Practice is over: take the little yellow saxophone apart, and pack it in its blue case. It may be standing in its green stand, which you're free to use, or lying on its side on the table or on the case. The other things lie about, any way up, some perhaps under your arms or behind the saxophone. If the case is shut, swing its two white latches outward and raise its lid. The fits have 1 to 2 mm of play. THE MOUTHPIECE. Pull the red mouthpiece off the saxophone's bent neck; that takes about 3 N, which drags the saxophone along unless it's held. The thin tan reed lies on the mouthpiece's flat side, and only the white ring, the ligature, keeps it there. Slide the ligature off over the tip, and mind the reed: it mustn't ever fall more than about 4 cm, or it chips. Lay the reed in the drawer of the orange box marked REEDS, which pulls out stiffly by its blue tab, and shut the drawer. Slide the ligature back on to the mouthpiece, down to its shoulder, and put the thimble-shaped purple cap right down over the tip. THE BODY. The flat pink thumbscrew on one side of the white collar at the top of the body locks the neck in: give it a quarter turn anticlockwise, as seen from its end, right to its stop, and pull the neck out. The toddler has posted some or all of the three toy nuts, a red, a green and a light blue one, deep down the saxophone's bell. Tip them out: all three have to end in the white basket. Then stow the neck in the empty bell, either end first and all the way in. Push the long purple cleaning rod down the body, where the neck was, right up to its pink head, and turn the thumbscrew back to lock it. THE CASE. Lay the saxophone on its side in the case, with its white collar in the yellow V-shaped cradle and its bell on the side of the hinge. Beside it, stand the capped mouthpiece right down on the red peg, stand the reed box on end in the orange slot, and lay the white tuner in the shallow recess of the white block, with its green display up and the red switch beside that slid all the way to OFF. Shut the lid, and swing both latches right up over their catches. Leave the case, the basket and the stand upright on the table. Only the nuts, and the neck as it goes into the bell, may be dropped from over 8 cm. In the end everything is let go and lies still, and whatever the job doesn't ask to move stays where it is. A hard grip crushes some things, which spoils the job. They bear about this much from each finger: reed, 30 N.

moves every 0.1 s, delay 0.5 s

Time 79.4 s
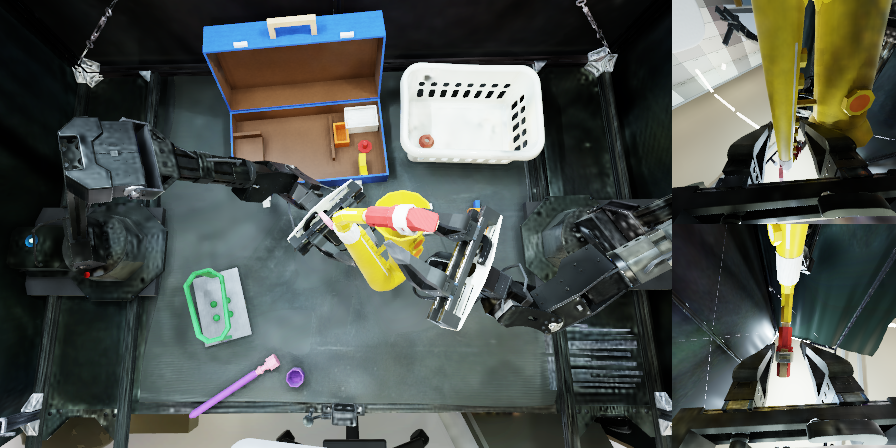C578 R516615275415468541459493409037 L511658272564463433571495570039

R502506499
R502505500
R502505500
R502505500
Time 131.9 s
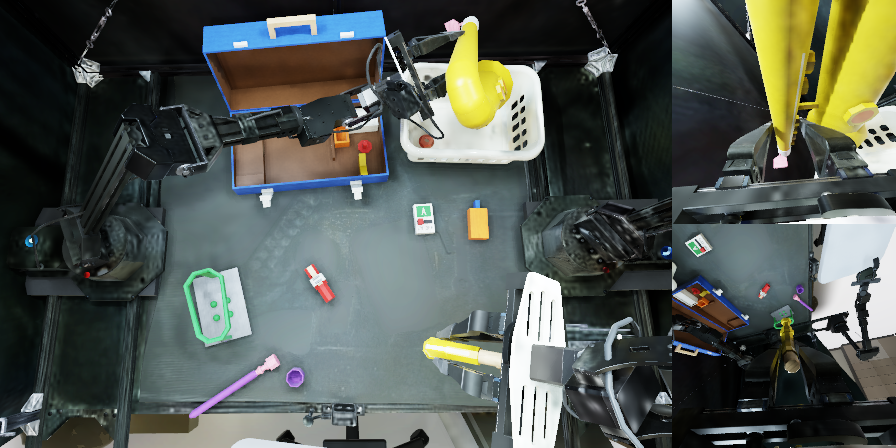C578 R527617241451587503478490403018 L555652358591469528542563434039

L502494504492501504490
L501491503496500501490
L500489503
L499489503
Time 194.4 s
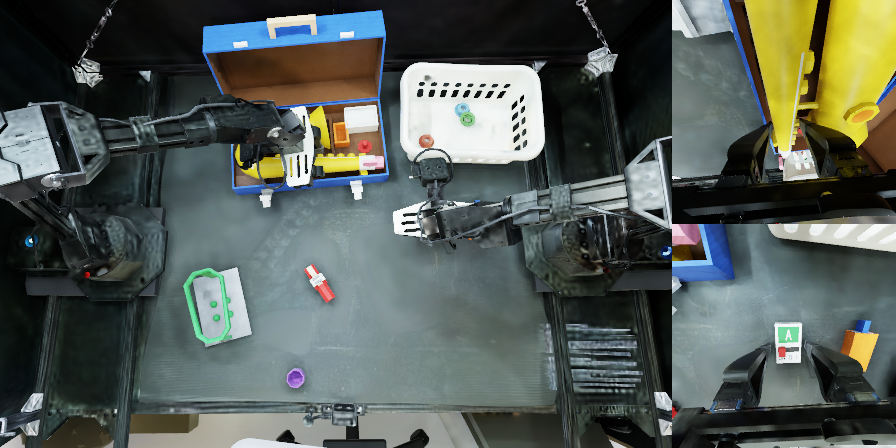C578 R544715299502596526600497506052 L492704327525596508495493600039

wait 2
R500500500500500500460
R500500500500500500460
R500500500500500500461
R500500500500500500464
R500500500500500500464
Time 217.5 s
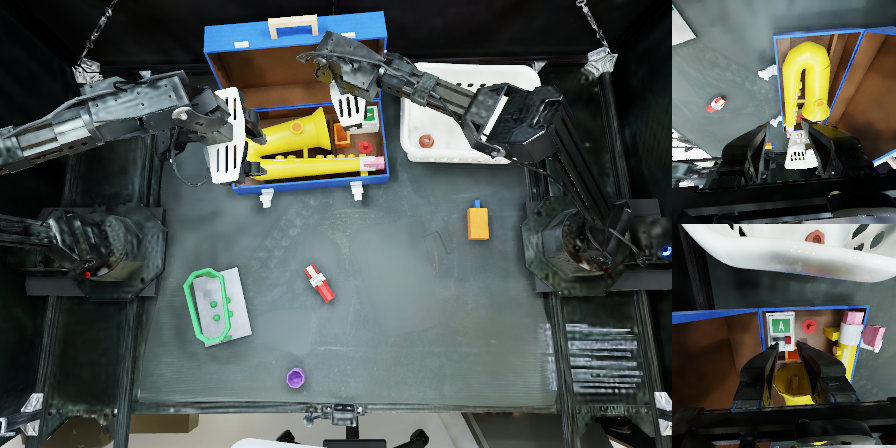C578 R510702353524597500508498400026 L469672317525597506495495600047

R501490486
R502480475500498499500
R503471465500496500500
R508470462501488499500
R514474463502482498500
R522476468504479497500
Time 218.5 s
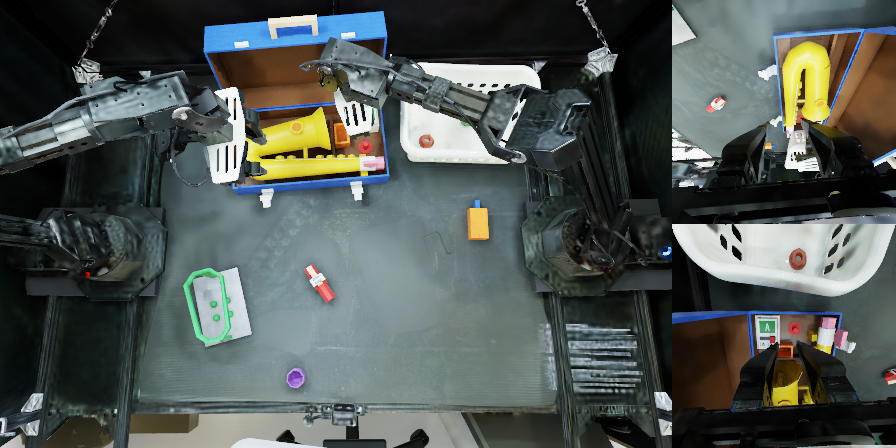C578 R513695345526597503515499401026 L469672317525597506495495600047

R524487478502486497500
R525488476503485498500
R530490474503483497500
R527492476502485497500
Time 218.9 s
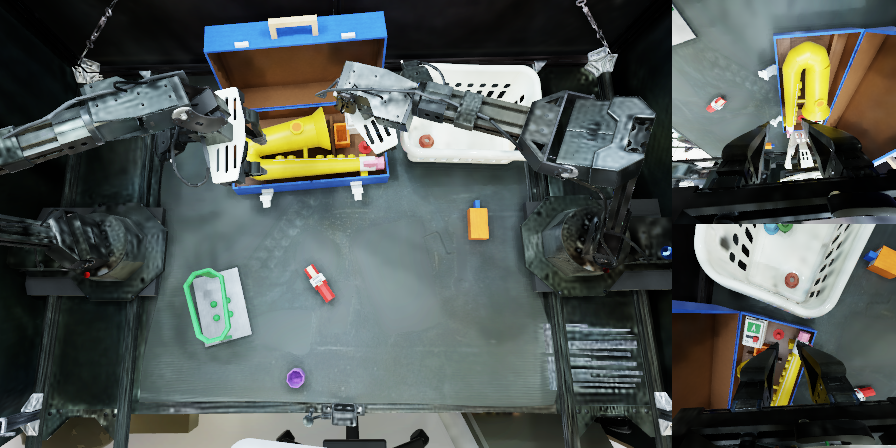C578 R520688336526596512536502407026 L469672317525597506495495600047

R528496475502485497500
R531500473503484497500
R527501475503485497500
R528505474502484496500
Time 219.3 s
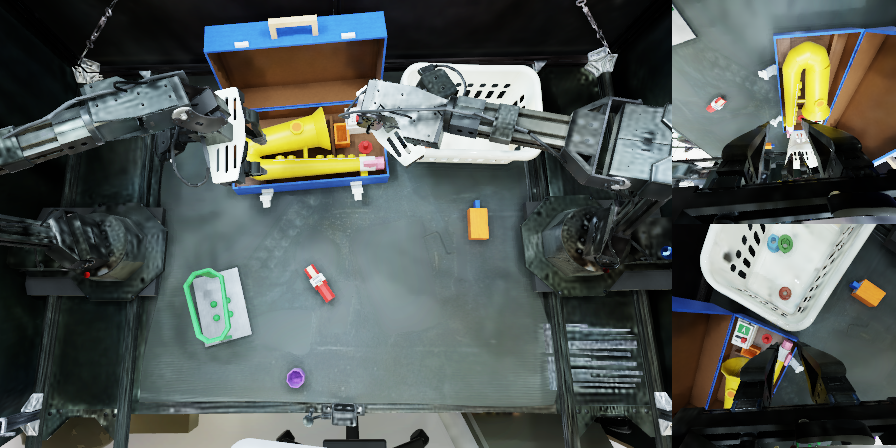C578 R528683330526595519552504414026 L469672317525597506495495600047

R530509473502483496500
R528510475502485496500
R527514474503485496500
R529517473503484496500
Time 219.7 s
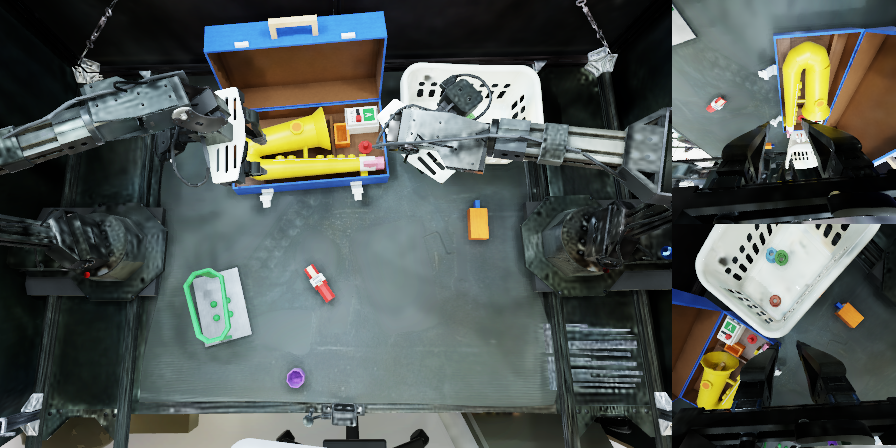C578 R538680322523594527566505425026 L469672317525597506495495600047

R527518475502485496500
R526520474502484496500
R528523474503484495500
R527523475503485496500
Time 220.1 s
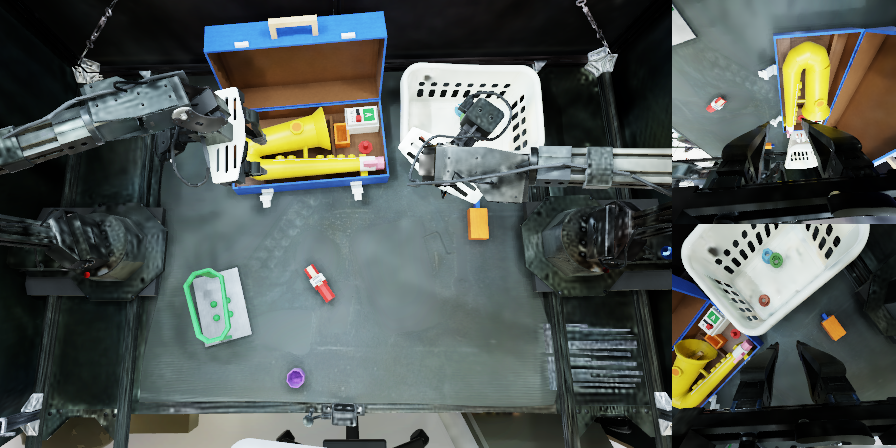C578 R547682314520592533578506438026 L469672317525597506495495600047

R527524476503484496500
R528526477503483495500
R525524480503485495500
R522523484503486495500
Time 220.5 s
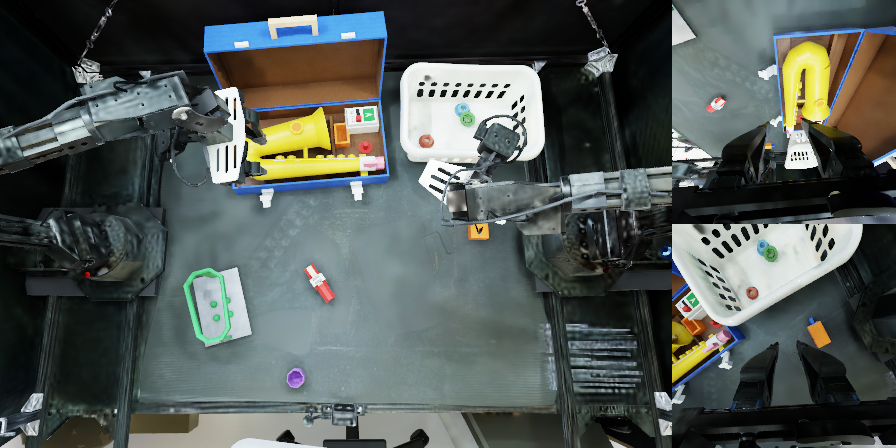C578 R554685307516591538587506451026 L469672317525597506495495600047

R521522488503487495500
R520521489503488496500
R517518491503490496500
R514516496503492496500
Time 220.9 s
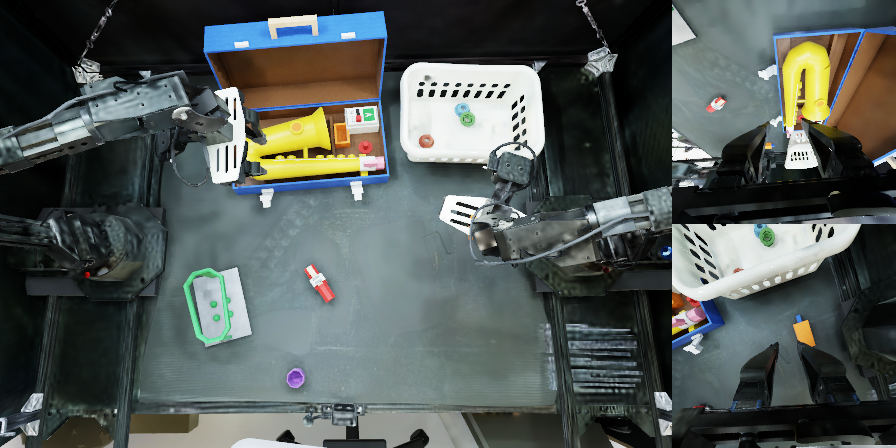C578 R563693297509589544596505471026 L469672317525597506495495600047

R512516499502494496500
R511515501502496496500
R511514501502497496500
R511513501503497496500
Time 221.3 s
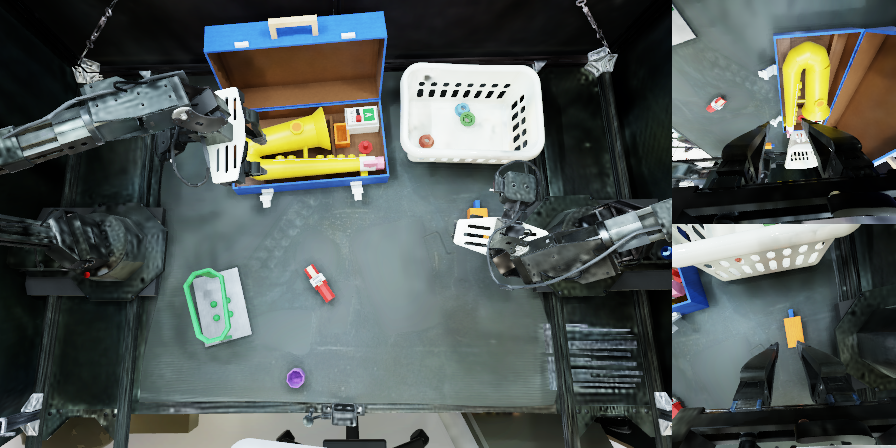C578 R568698293504588546599504484026 L469672317525597506495495600047

R510514501502496497500
R510513501502496496500
R509510502502498496500
R509508502502499496500
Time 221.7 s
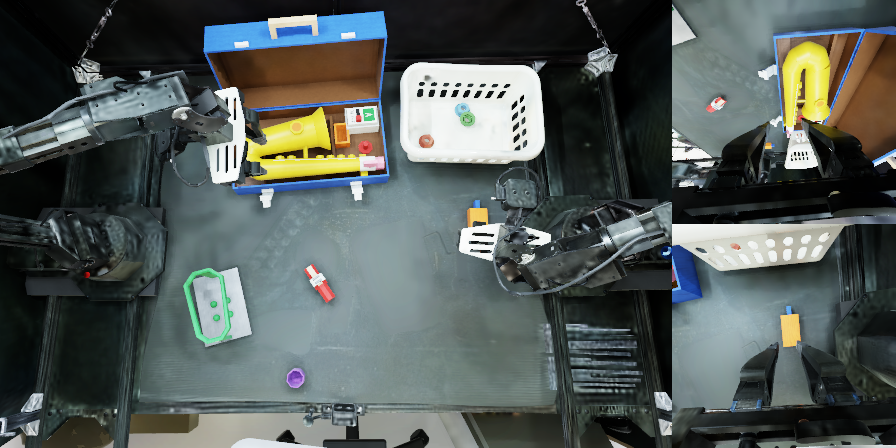C578 R570701291501588547600503492026 L469672317525597506495495600047

R508507502502499497500
R508506502502499497500
R508506502502499496500
R508505501502499496500
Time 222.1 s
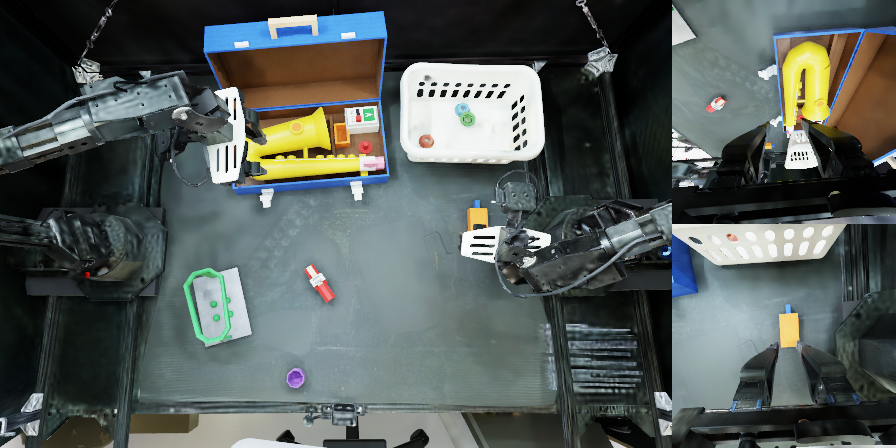C578 R571704291500588548600503495026 L469672317525597506495495600047

R506504501502500497500
R504503501
R503502501
hold
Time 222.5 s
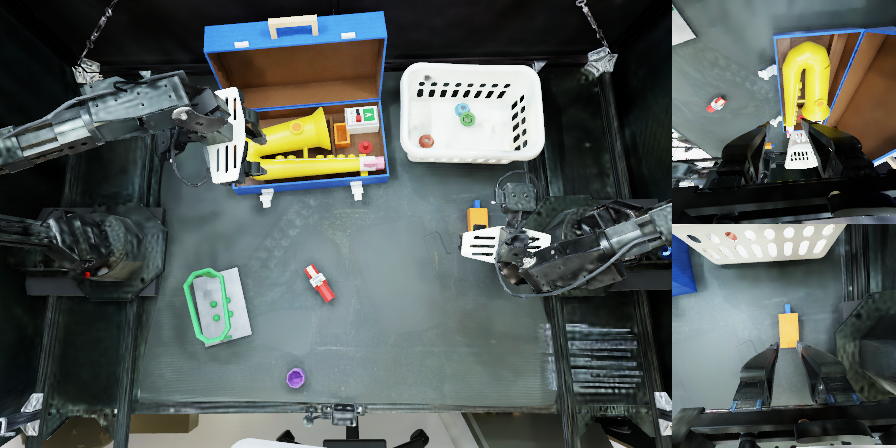C578 R571704291499588548600503495026 L469672317525597506495495600047

hold
hold
hold
R499506504500499500524
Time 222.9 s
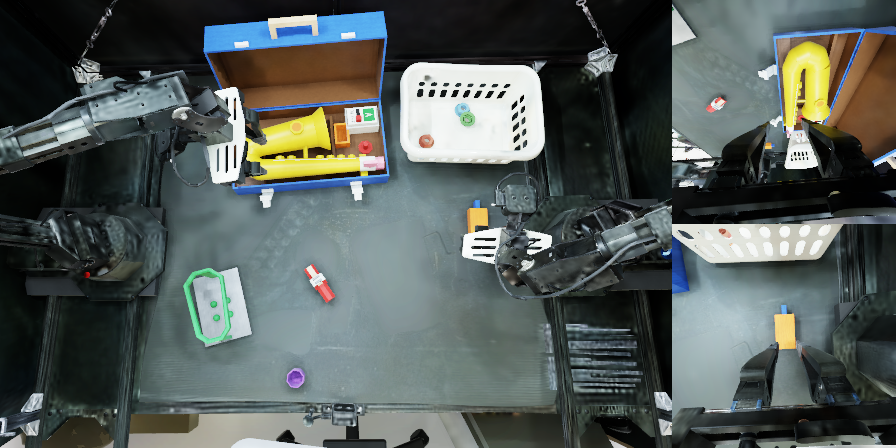C578 R573706292502587550600500496026 L469672317525597506495495600047

R499513508500499500524
R500512507499500500514
R500511507
R500511508
R501512508
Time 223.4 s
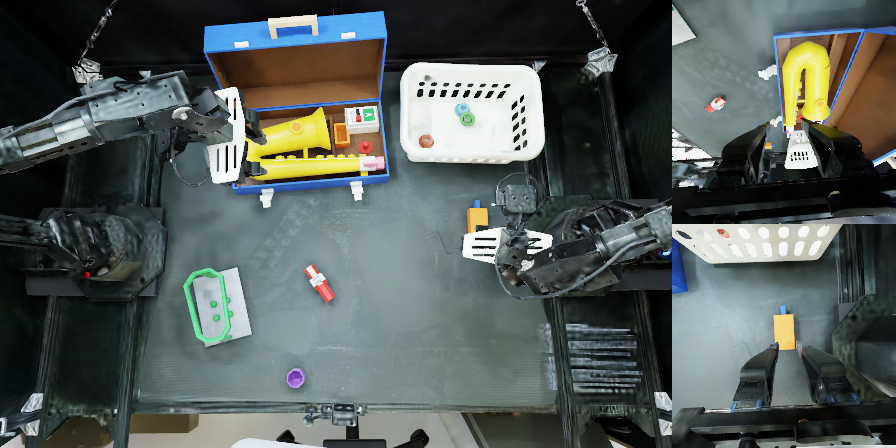C578 R573706292502587550600500496031 L469672317525597506495495600047

R500508506
R500506505
R500506505
R501507506
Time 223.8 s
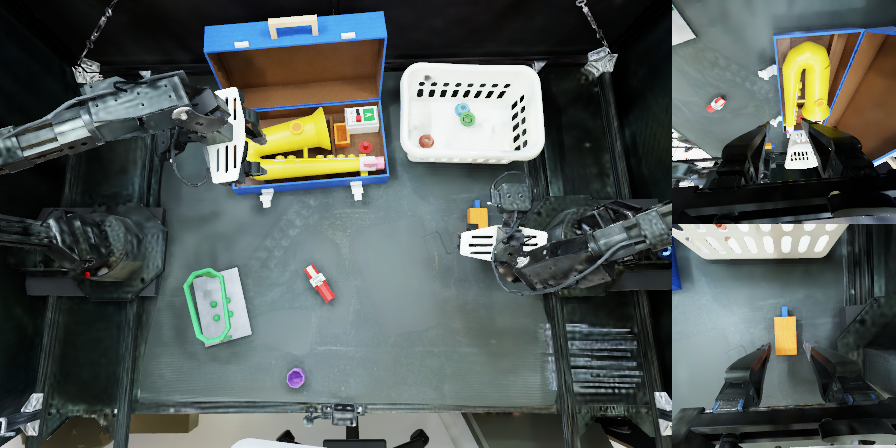C578 R573710294501587550600500497049 L469672317525597506495495600047

R501508506500500500500
R501508506
R501506505
R501503503
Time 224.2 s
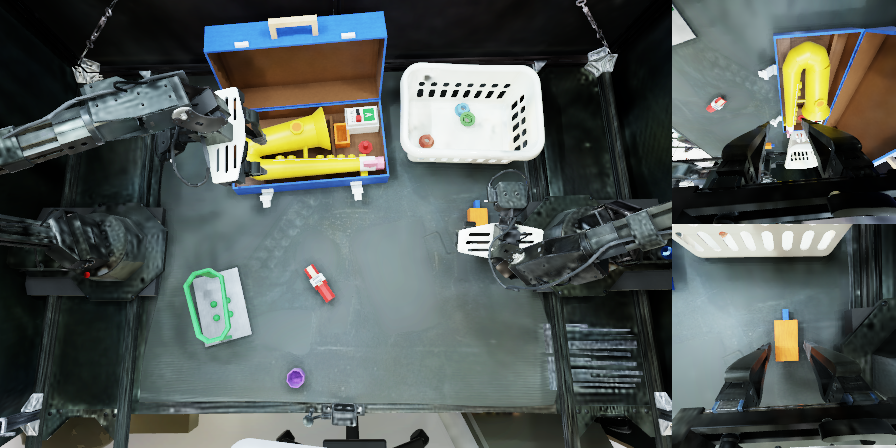C578 R573712295501587550600500497049 L469672317525597506495495600047

R501501502
R501500502
R501501502
R501501502
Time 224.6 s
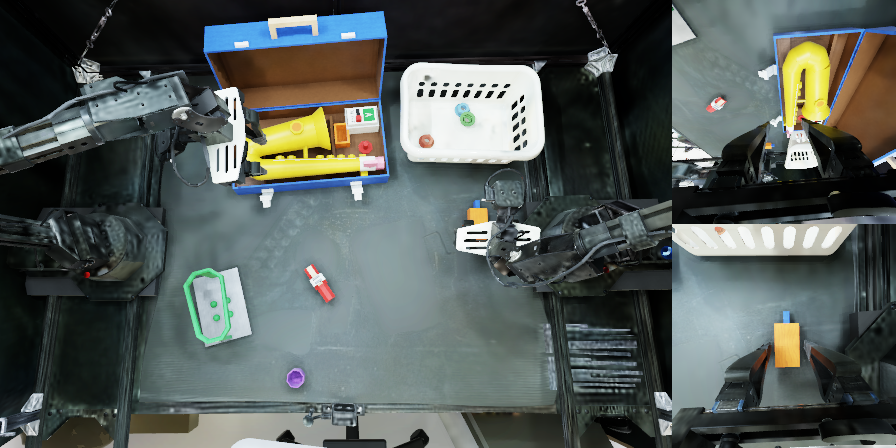C578 R573715297501587550600500498049 L469672317525597506495495600047

hold
hold
hold
hold
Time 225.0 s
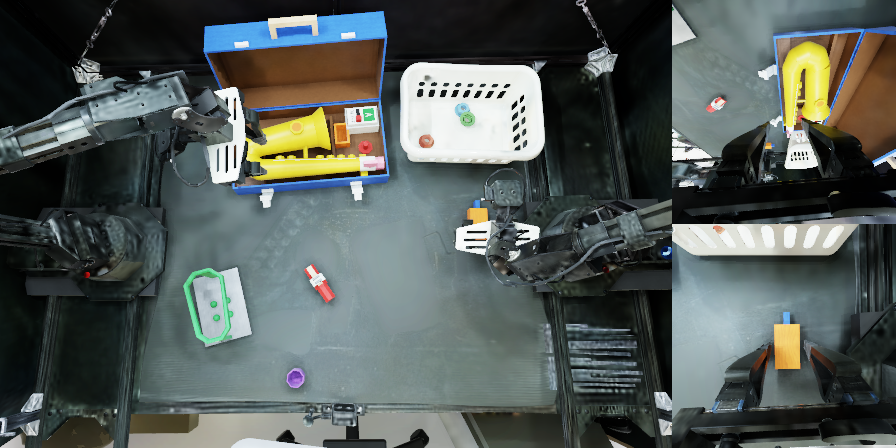C578 R573716297501587550600500498049 L469672317525597506495495600047

hold
R500500499500500500460
R500500500500500500460
R500500500500500500464
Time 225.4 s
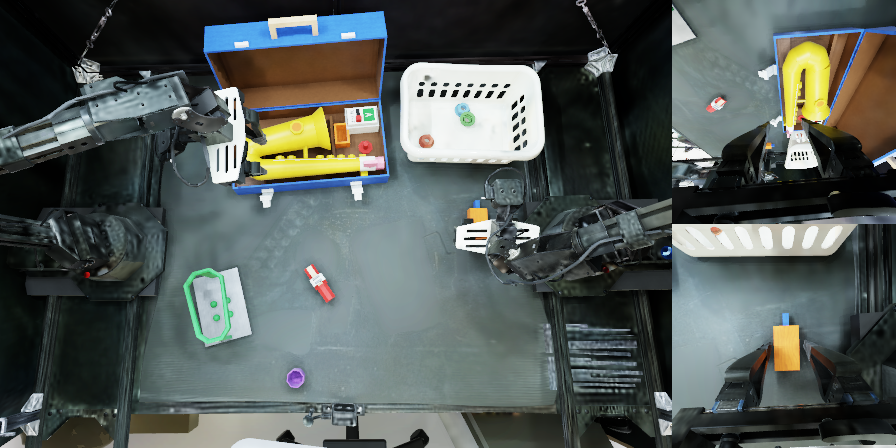C578 R573716297501587550600500498049 L469672317525597506495495600047

R500500499500500500466
R500500500500500500466
R500500499500500500466
hold
hold
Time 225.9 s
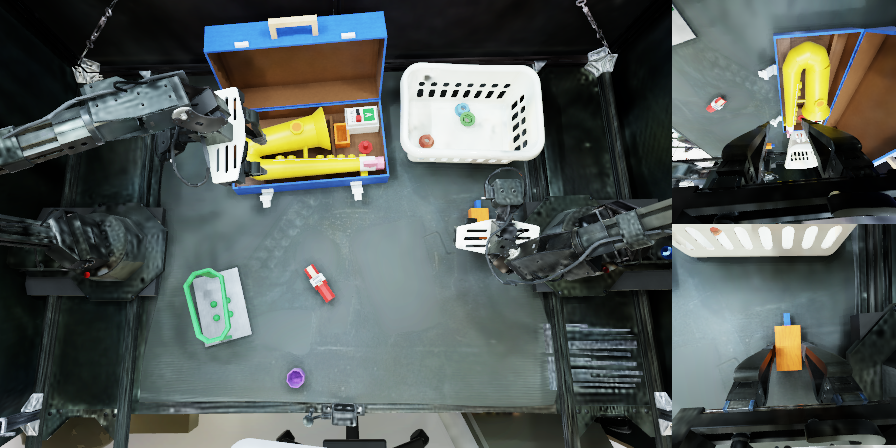C578 R573716298501587550600500497035 L469672317525597506495495600047

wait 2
R500491500 L503497500499504498477
R500482500 L506493500497508496477
R495475500505499501490 L511487503496513493487
R489471500509498503490 L513484504494516492500
R480473500515494505490 L515483503493518490500
R474476501518493506490 L515483502492518490500
